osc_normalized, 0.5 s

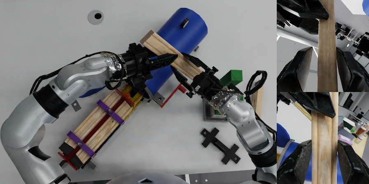R 324 -94 272, 74 67 -9, 64 -66 40, 35. L 337 -65 303, 32 -92 -23, 76 40 -51, 33. Camera 123 12 839, 23 -1 -97, -4 -100 0

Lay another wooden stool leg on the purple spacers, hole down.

[0.001, 0.002, 0.008, 0.005, -0.008, 0.000, 0.51, -0.074, 0.230, 0.067, -0.009, 0.005, 0.007, 0.16]
